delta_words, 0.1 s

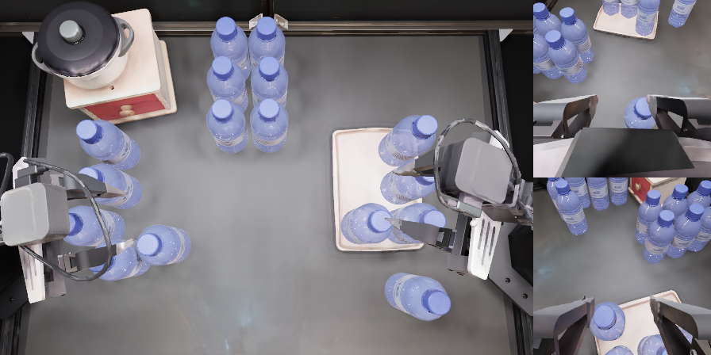R 156 471 62, -69 70 19, 28 1 96, 56. L -186 478 37, 69 70 16, 23 0 -97, 55. Camera 688, -1 98 18, 100 1 0

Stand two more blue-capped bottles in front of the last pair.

R right 11 down 4 near 14 tipaway 1 ccw 2 open 1 L left 6 down 4 near 17 cw 3 open 1
